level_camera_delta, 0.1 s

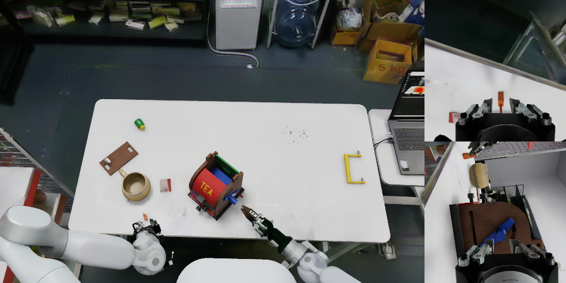R 89 1233 371, -73 0 68, 7 -99 8, 27. L -268 1304 346, -22 79 57, -93 0 -37, 31. Camera 1338, -2 89 46, 100 2 0

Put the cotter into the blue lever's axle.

R500500500500500500500 L497510506500501500501
